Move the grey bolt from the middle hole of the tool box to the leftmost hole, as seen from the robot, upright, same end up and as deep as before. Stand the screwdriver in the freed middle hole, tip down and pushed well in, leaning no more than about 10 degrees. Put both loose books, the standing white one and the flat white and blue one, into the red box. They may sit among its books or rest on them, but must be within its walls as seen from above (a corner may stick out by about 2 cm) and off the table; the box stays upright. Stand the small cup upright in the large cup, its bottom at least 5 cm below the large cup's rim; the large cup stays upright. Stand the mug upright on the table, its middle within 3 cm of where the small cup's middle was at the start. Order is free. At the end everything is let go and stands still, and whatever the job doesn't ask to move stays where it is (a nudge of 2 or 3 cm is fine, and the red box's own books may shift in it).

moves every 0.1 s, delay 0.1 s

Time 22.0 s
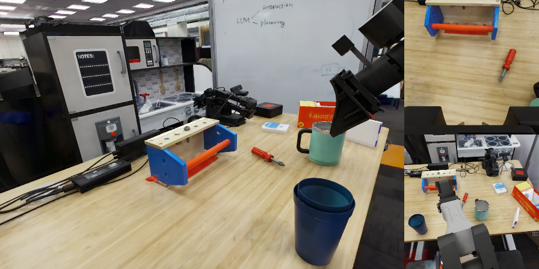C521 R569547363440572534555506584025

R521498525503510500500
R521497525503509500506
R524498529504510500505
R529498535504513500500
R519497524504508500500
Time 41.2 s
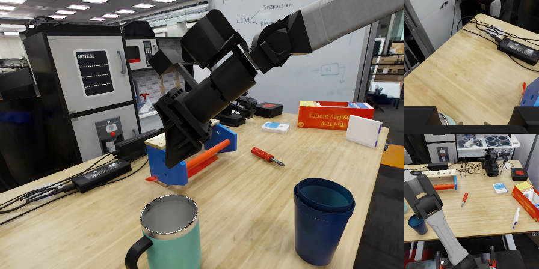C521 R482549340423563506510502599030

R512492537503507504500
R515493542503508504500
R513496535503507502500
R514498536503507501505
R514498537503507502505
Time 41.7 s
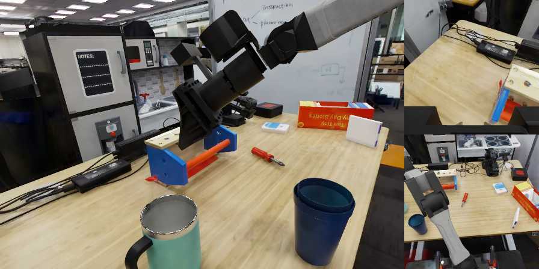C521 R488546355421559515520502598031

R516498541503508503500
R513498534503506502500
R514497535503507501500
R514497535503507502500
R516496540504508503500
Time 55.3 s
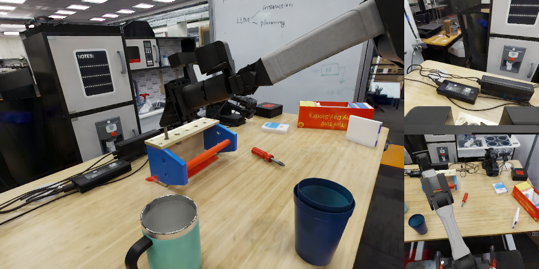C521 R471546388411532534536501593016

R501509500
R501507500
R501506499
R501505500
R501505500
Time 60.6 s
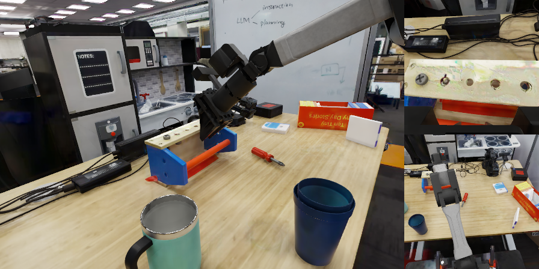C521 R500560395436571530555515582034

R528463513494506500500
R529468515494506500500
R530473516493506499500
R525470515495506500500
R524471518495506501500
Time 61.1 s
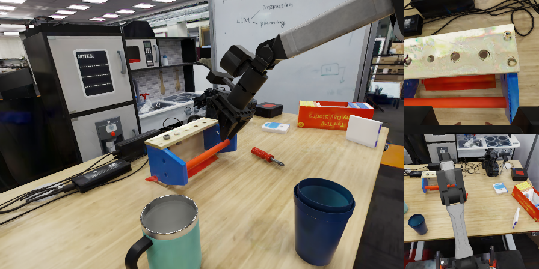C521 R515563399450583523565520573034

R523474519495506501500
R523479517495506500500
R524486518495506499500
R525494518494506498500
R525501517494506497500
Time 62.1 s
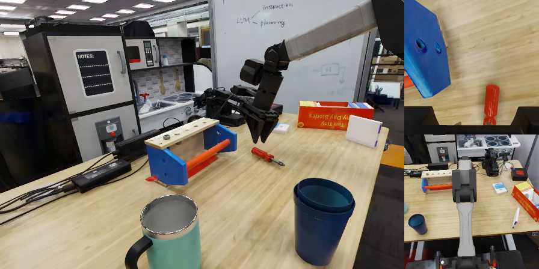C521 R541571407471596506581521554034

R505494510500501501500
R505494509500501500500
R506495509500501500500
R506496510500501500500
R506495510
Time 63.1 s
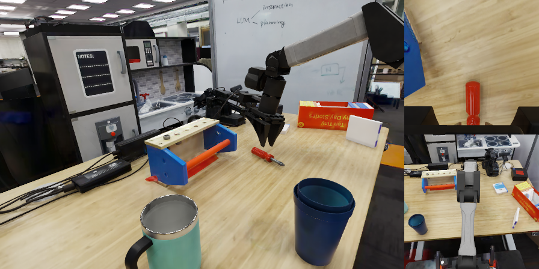C521 R547575410477597500585520548034

R500490506502499502500
R499490506502499502500
R499490507502499502500
R499491507502499502500
R500494504
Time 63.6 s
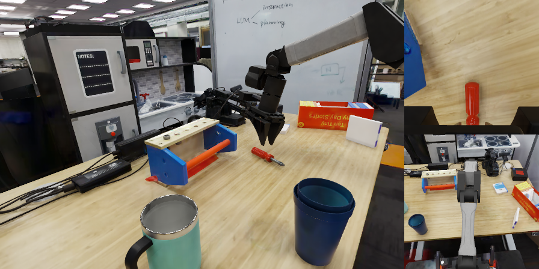C521 R547574411476597501585521548034

R500497501
R500497500
R499497500
R499497500
R499497500
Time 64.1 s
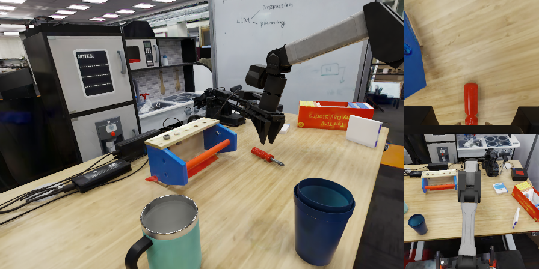C521 R548573411475597501585521549034

R499498500
R499498500
R499498500
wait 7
R496509500
R494517499
R494523499
R498525495498500498500
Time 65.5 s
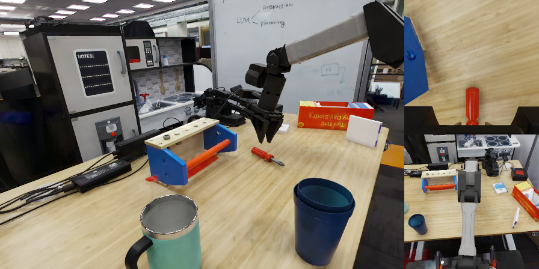C521 R546573413473596503584522549034

R500530492497499497500
R500534490496499496500
R501535489496500496500
R502535489495500495500
R503533489495500495500
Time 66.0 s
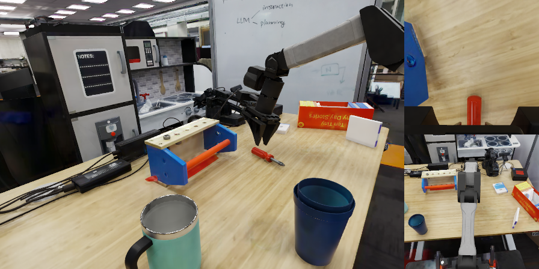C521 R544576414471596505583522550034

R503532490496500496500
R501529491497500497500
R501524491497500497500
R505524488495500495500
R505524488495501495500
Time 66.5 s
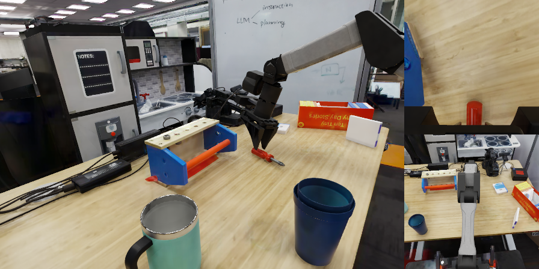C521 R543579414471596505583522551034

R505524489495501495500
R505522490496501496500
R504520490496501496500
R504517491497501496500
R504513493497501497500
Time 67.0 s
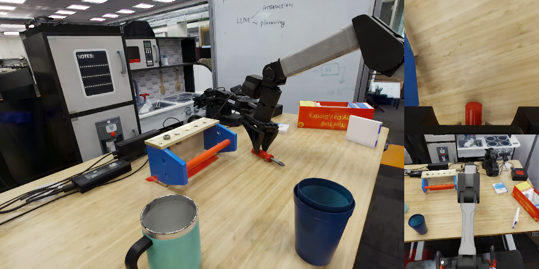C521 R543583413473596503584522550034

R504508496
R504504499
R504504499
R504503499
R504504499
R503503499
R504503499
R503504499
R503503499
R503503499
R503503499
R503503499
R502503499
R502503499
R502503499
R501503499
R501503499
R502503499
R501503499
R501503498
R501503498
R502503499500500500466
R502503499500500499466
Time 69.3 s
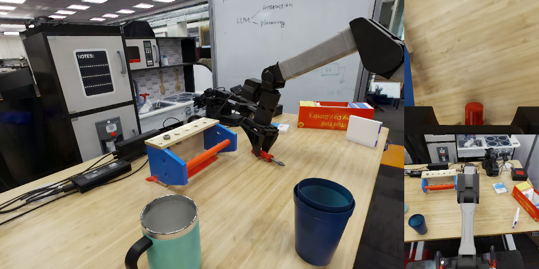C521 R544585412474597502584521549028

R499502496499499500478
R499502497499499500479
R499502497499499500479
R499502497500499500479
R497489502502499502490
R496475506504499504490
R498463506504499504490
R500451506505499504490
R499452505505499504490
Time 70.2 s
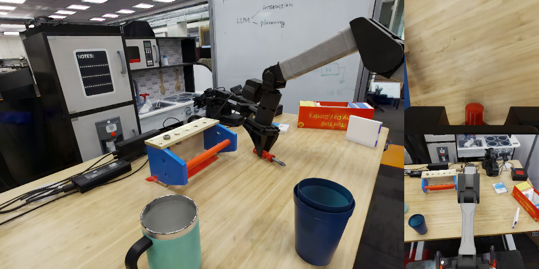C521 R545585411476597501585521548022

R494453508506499506490
R492453510507498507490
R492454511507498507490
R493454510507498506490
R491454512508498507490
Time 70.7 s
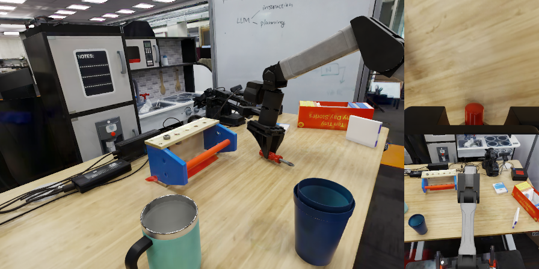C521 R549584407482598495586519547021

R488455515509498509490
R486455517510498509490
R486455517510498509490
R486455517510498509490
R486455517510498509490
R487457517509498509490
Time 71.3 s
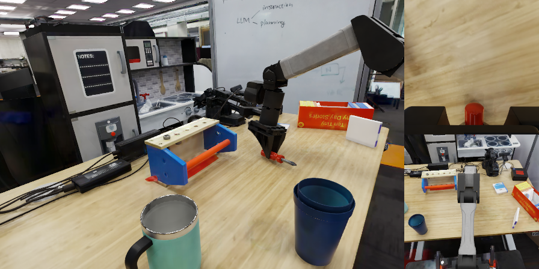C521 R550583406482598494586519547021

R488463515508499508490
R491474512506499506490
R495486507503500504490
R498497503
R499502501
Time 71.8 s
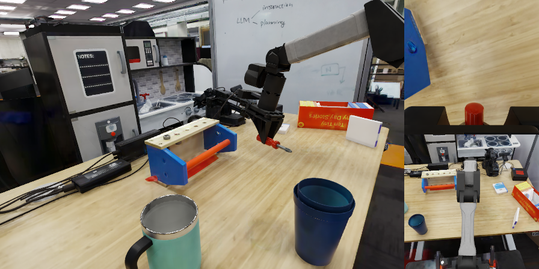C521 R547572410475597501584521550021

R499503499
R499503499
R499503498
R500503498
R500503498
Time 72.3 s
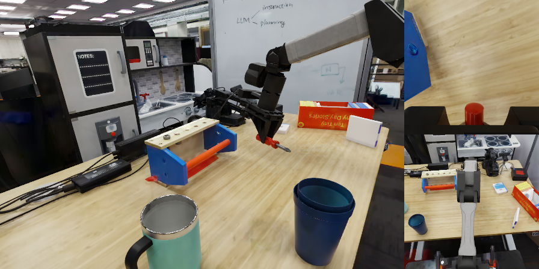C521 R546572411474597502584521550021

R501503498
R501503499
R501503498
R501503498
R501503498
R494490498504499503490
R487477497508498507490
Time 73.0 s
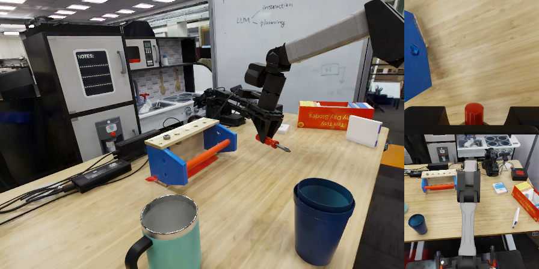C521 R546573411473596502584522550021

R479458495513497511490
R472441495518496514490
R467434492520495516490
R469437491519496515490
R473446491518497513490
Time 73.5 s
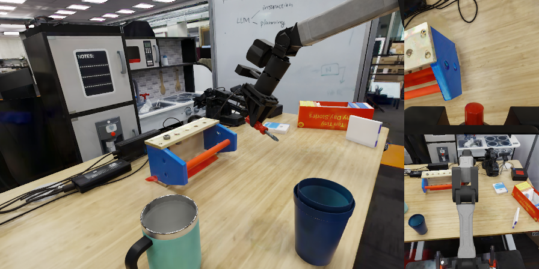C521 R535556412454587520576526560021

R476454492517498512490
R477460492517498511490
R476462492518498512490
R476465493518498512490
R477469492518498512490
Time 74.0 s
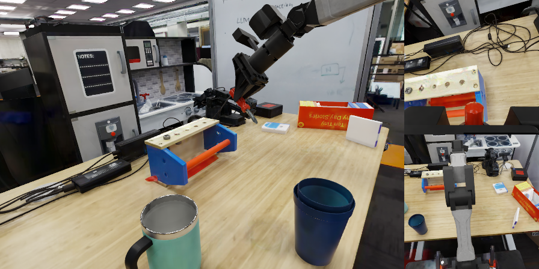C521 R522536411434565537566526571021

R478475493519497512490
R478481492519497511490
R478488492518498510490
R478491492518498510490
R478496492518498511490
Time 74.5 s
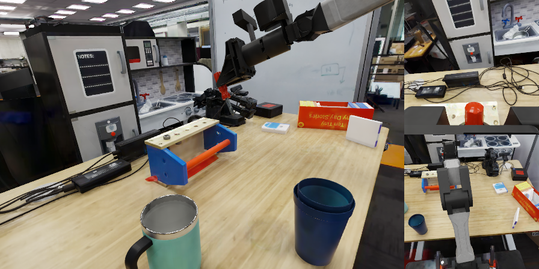C521 R509525410419535547556520581021

R478502493518498511490
R477512494517498509490
R474524494516498507490
R472538494515499505490
R472544494513499503490
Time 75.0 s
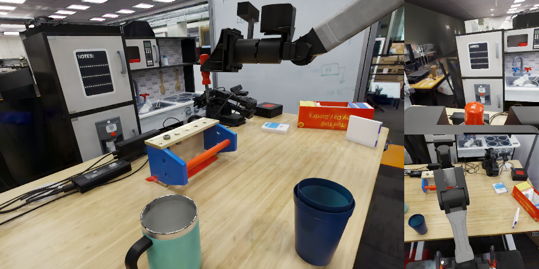C521 R498514408412496547547509588021

R479541495509500500490
R482534495505501498490
R484521496503501498490
R483513495
R483509496502502501490
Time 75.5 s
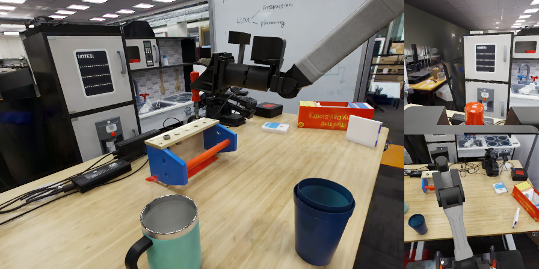C521 R491524406411489544544501590021

R485510497
R486513498
R487515498501502499490
R487513498
R488512498
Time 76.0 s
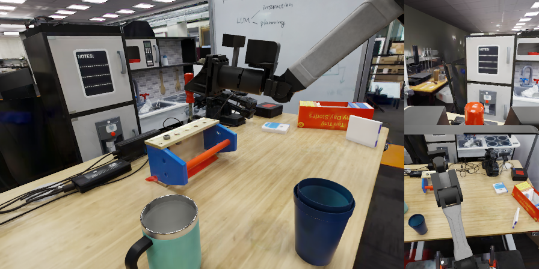C521 R487525405411487544544500590021

R491511499
R493510499
R494510500
R494510500
R493510500
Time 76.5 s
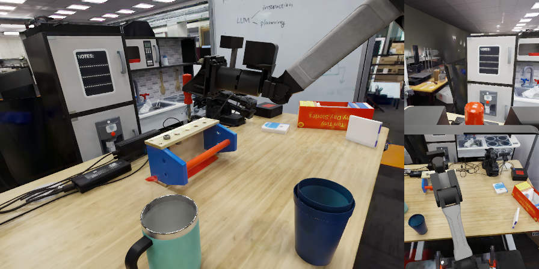C521 R486526404411487544544500590021

R495509499
R497506500
hold
R500498501
hold
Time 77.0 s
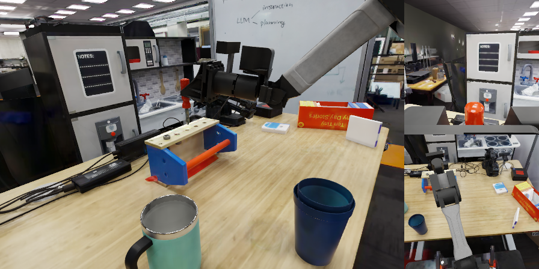C521 R484528404411488545545499589021

hold
hold
R500496499499499503490
R499492498498499506490
R499496499497499504490
R499504499496499501490
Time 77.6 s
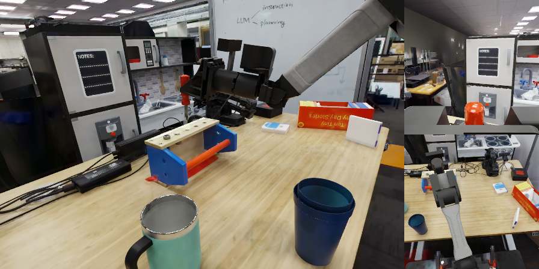C521 R484526404412484545546499589021

R499512499496499500490
R499518500496499498490
R499517500496499498490
R499517500496499498490
R499515499497499499490
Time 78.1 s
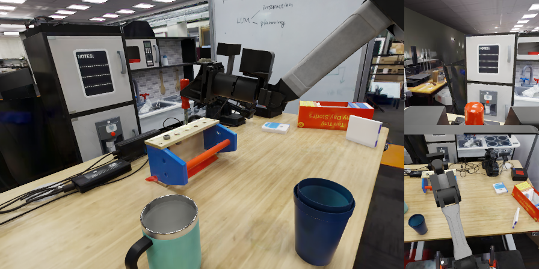C521 R484529404412486545545501589021

R499515499497499499490
R499513499497499499490
R500511499497499499490
R500510499497499499490
R500511499497499499490
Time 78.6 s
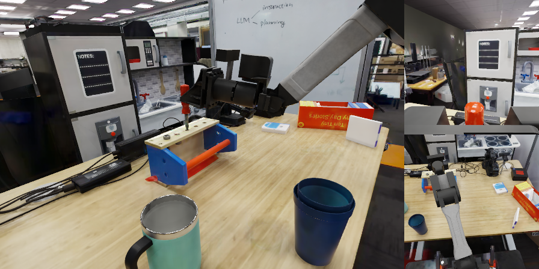C521 R484533404412488545545501589021

R499515499497499499490
R499513499497499499490
R500510499497499499490
R500506500
R500504500
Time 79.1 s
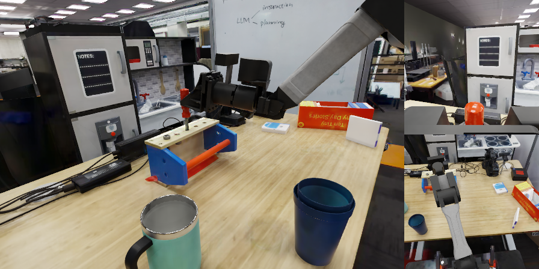C521 R484535404411489545545501589021

R500504500
R500504500
R500503500
R500503500
R500502500
hold
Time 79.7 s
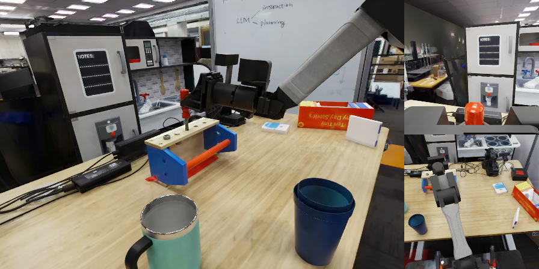C521 R484536404411490545545502589021

hold
R500507500
R500513500499500499490
R500512500
R500512500
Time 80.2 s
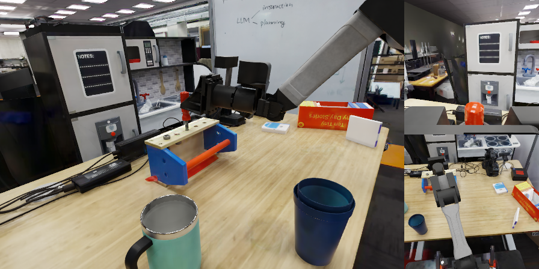C521 R484538404411491545545503589021

R500509500500500499490
R500509500
R500505499
R500505500
R501506500
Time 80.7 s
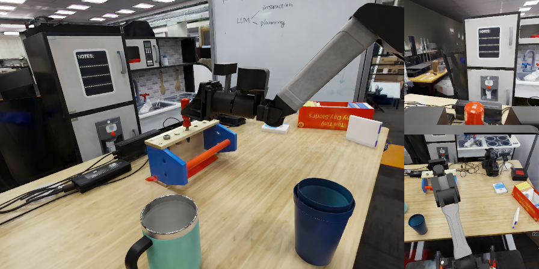C521 R484542404411493545545503589021

R501508500500500500490
R501508499
R501504499
R501502500
R501501500501500500521
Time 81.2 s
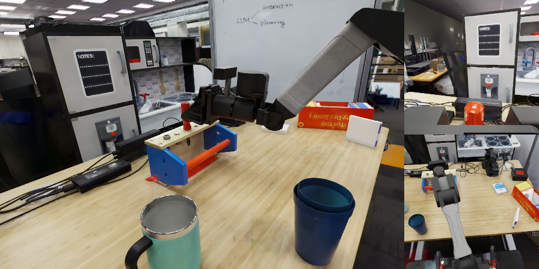C521 R484545404411494545545503589021

R501501500501500500521
R501500499501500500520
R501500499
R501501500
hold
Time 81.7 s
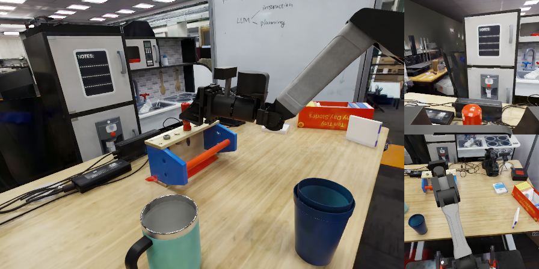C521 R484545404411493545545503589042

R501503500
R501503499
R501503500
R501503500
R501503500
R501503499
R501503499
R501503500
R501503500
R501503500
R500503499
R500502499
hold
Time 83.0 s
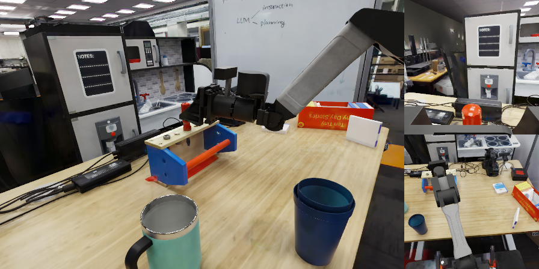C521 R484545404411493545545503589042

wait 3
R508496496497500495500
R515492493494500490500
R526479489492500486500
R531447489494501489500
R522447493497501496500
R523452500500503502500
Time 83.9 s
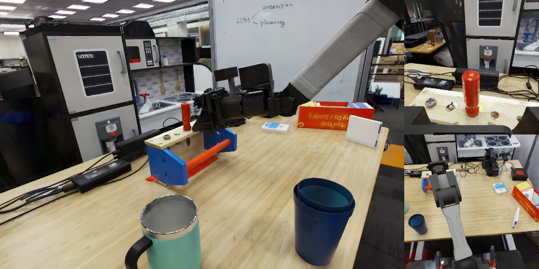C521 R493551399413521544546502589042

R532468506499504502500
R543481509497506499500
R532478510498505501500
R530472510499505503500
R532470508499505503500
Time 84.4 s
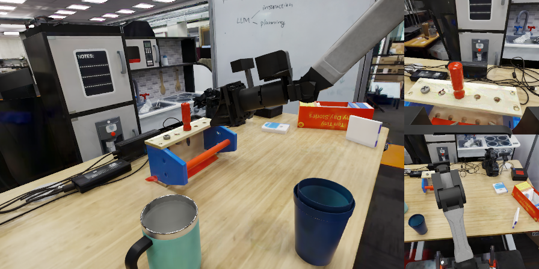C521 R506550400416528547550502587042

R540472510498506503500
R529471510499506504500
R530473510498506503500
R533477507498505503500
R540478508498506502500
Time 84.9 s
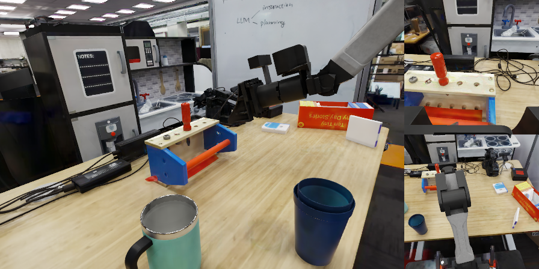C521 R520550402421533552555503583042

R529476509499505504500
R528476508499505504500
R531478506498505503500
R539480508498506502500
R528478508499504503500
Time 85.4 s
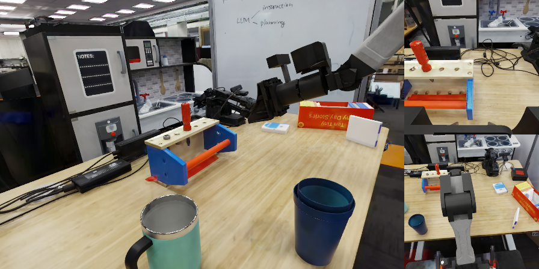C521 R535551405427538556562503579042

R528479507499504503500
R531481505499504503500
R539483507498505502500
R528481507499504503500
R527481507500503503500
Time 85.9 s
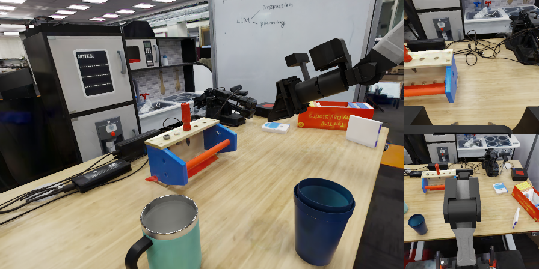C521 R549552407432543559567504574042

R530483505500503502500
R539485507499504500500
R528483506501503501500
R527482507502503502500
R531484506501503501500
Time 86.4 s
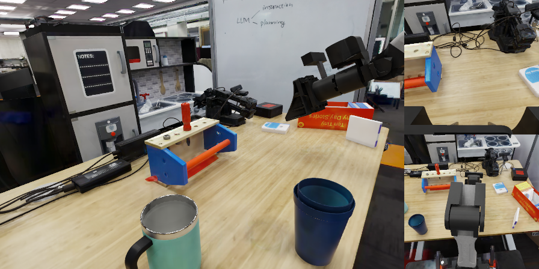C521 R563553410438548562573506568042

R539487508500504500500
R528485506
R526484506502502500500
R530486505501502499500
R539487508501504499500
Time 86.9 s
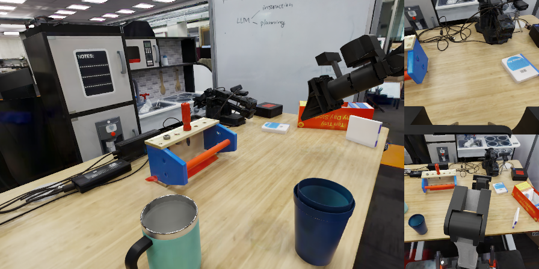C521 R578554412444553564577506563042

R528486507502502500500
R527486506502501500500
R530487506501502500500
R539488508501503499500
R527486506503502500500
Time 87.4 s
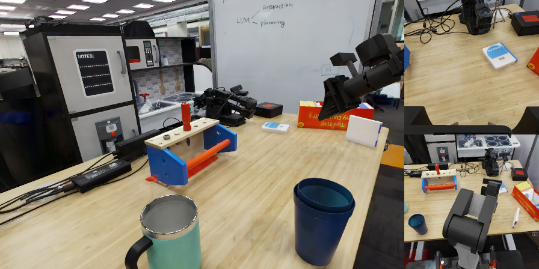C521 R593556415450558565582506557042

R526487506503501499500
R530488506502502499500
R539489508501503498500
R528486508503502499500
R526484510504501499500
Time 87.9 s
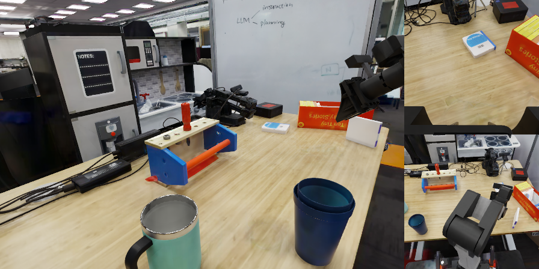C521 R607558416457563565586505551042

R529483511504502499500
R538484514503503498500
R527481515505502498500
R526479518506501498500
R527481519505501498500
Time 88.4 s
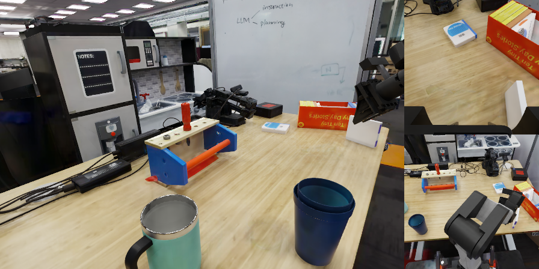C521 R621560416463567564588505546042

R532483519504502498500
R528485518504502498500
R517485515504500498500
R514484514504500499500
R513484514504500499500
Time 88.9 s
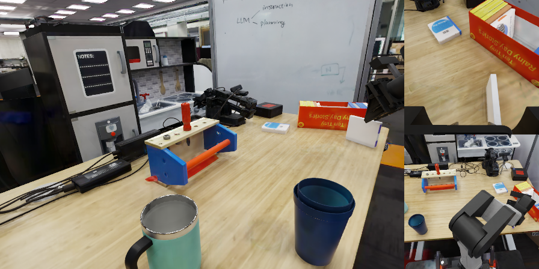C521 R631561418467569564590503543042

R514484515504501499500
R512484515504501499500
R511484514505500499500
R511484514505501499500
R511484513504501499500
